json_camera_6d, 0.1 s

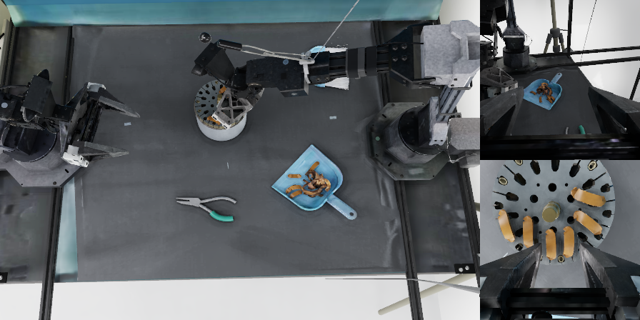R -12 -129 951, -21 15 97, 59 -76 25, 38. L -209 -51 738, 98 19 -2, -19 94 -28, 67. Camera 993, 1 -28 -96
{"right": {"position": [-0.012, -0.129, 0.951], "rotation": [-0.776, -0.627, -0.074, 0.594, -0.765, 0.249], "gripper": 0.038}, "left": {"position": [-0.209, -0.051, 0.738], "rotation": [0.040, -0.280, -0.959, -0.190, 0.940, -0.282], "gripper": 0.067}}

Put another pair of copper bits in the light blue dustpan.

{"right": {"position": [-0.012, -0.129, 0.951], "rotation": [-0.778, -0.624, -0.075, 0.592, -0.767, 0.248], "gripper": 0.035}, "left": {"position": [-0.209, -0.051, 0.738], "rotation": [0.040, -0.280, -0.959, -0.190, 0.940, -0.282], "gripper": 0.067}}
